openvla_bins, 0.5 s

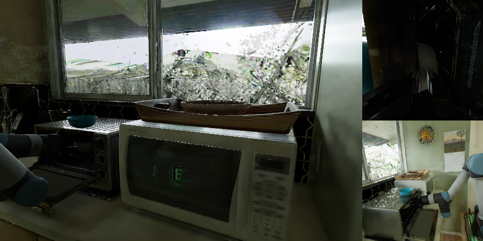R -440 99 853, 36 9 93, -10 99 -6, 17. Camera 428, 1 -99 -16

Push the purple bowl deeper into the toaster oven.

106 125 73 126 128 129 179
